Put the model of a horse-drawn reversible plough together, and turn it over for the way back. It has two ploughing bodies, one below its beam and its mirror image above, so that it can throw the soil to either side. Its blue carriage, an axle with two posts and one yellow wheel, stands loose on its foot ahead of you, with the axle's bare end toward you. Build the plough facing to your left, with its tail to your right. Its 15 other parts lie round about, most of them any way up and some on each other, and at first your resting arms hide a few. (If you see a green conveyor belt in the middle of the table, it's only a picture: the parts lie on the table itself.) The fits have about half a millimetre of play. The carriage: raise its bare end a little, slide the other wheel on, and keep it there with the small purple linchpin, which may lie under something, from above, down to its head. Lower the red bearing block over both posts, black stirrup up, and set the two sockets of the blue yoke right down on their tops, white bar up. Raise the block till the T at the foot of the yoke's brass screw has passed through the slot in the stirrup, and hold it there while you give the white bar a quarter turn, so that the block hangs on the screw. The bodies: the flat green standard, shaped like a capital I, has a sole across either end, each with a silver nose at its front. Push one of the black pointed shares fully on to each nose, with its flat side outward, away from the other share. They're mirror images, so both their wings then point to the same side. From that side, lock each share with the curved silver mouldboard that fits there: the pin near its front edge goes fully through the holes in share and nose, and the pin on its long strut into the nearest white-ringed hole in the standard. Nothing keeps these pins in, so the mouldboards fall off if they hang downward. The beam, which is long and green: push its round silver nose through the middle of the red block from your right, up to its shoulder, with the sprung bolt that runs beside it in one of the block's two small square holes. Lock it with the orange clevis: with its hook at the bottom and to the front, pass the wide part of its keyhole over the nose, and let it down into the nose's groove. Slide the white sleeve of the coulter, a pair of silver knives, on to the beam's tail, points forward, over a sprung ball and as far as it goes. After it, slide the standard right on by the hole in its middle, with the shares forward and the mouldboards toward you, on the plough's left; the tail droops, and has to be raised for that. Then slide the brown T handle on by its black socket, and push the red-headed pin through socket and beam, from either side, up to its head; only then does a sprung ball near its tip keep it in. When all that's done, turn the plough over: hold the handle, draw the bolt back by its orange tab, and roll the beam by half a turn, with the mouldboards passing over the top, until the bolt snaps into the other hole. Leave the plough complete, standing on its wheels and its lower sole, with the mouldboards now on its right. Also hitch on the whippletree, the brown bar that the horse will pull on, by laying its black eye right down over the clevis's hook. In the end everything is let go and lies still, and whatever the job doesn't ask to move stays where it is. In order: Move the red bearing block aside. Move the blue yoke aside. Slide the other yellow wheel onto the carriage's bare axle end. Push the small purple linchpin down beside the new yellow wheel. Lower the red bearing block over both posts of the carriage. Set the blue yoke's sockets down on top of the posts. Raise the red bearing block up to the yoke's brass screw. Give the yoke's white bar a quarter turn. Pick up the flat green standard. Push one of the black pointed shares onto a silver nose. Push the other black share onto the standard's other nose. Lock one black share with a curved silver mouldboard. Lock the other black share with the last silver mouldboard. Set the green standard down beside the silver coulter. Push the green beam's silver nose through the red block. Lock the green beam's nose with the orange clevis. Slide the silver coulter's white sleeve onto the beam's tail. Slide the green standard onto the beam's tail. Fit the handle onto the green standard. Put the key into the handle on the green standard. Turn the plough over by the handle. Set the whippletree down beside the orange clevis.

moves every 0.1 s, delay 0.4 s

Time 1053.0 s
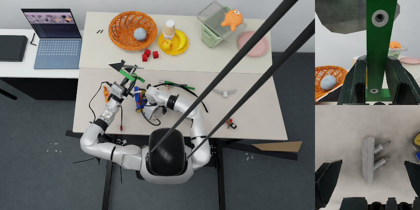C572 R502748323516598492416518551081e536696306 L476697350557469576581506441020e432703275

R502503502500500500460
R503504503500499501460
R504506503500499501470
R505508503500500500482e501494500
R505509504500500500493e499492500
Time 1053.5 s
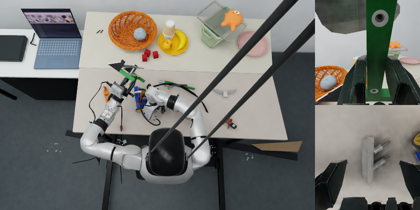C572 R502748323516598492416518551059e535696306 L476697350557469576581506441020e432703275

R507510503
R506509502
R505507503
R506508503
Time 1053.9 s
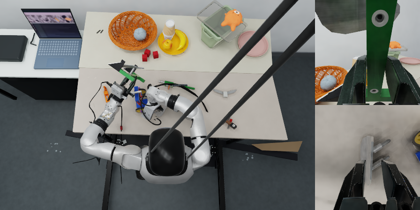C572 R502749324515599493415516550020e536696306 L476697350557469576581506441020e432703275

R506510503e499498500
R505508502e498496500
R505508502
R505509502
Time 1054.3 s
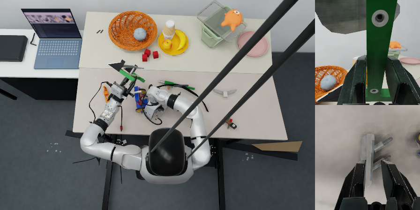C572 R503751325515599492415517549019e535694306 L476697350557469576581506441020e432703275

R505509503
R505508502
R504506502500501499481
R504504501501501499481
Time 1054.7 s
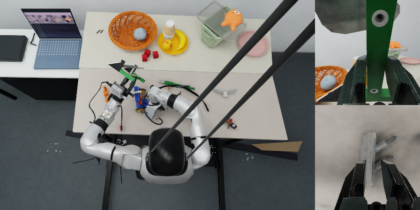C572 R504753325515599492415517549019e535694306 L476697350557469576581506441020e432703275

R503504501500500499493
R504504500
R503504501
R503503500
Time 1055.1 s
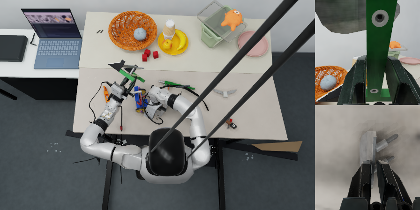C572 R504754326514599492415517550006e535695306 L476697350557469576581506441020e432703275

R503503500
R503503500
R500500500
hold
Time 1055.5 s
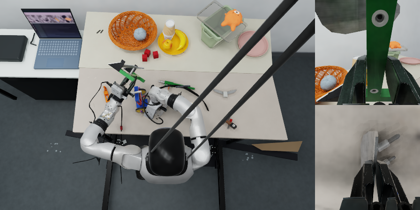C572 R504754326514599492415517550004e535695306 L476697350557469576581506441020e432703275

hold
hold
hold
R503487500500502501497
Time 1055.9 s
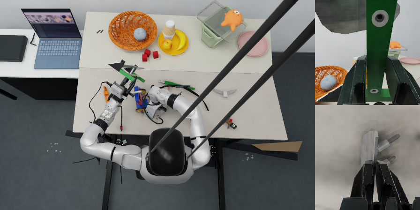C572 R504754326515599492415517549004e535695306 L476697350557469576581506441020e432703275

R505475500500504501497
R515476500500517501497
R521484499500529501497
R530493499499537501497
R529496498500538501497
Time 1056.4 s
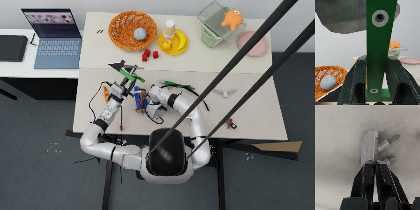C572 R506753327515598492416517551004e536694306 L476697350557469576581506441020e432703275

R531498499500538501497e526488495
R531500499499538500497e525490494
R532499499499538500497
R531498500500539501497
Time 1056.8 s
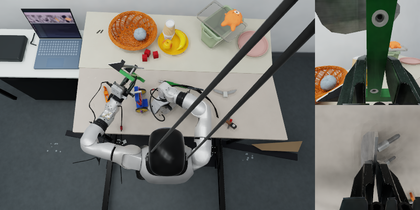C572 R513748327512599488433517572004e544689307 L476697350557469576581506441020e432703275

R532499500499539501497
R530498500499538501497
R529497501500538501497
R529497501500538501497
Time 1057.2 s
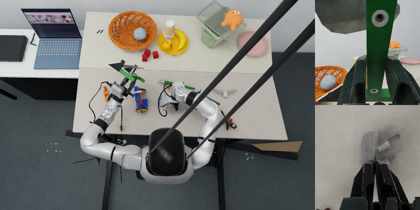C572 R527749328504599484479517596004e554686305 L476697350557469576581506441020e432703275

R529497501500538502497
R529497503500538502497
R530496504501539501497
R530496504501539501497
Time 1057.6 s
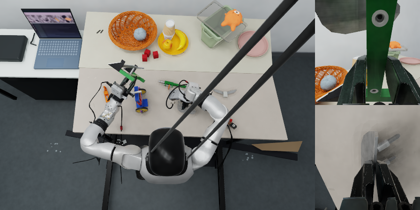C572 R540749328497598482525518595004e563687302 L476697350557469576581506441020e432703275

R522503503501530502497
R514510503501521502497
R504508504501510502497
R500500504502504501497
